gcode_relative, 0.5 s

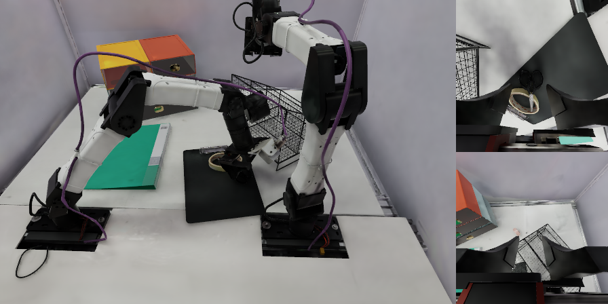R 440 -209 301, 91 -3 -42, -4 -100 0, 56. L 185 -156 40, -18 -31 -93, -84 54 -2, 80. Camera -437 -137 637, 76 3 -65, 4 -100 0

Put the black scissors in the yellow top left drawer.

T1 G91 G1 X0.0 Y0.0 Z0.0 A0.0 B0.0 C0.0 S55.8
T2 G91 G1 X0.3 Y-0.2 Z-0.1 A-0.2 B0.2 C-0.4 S79.9
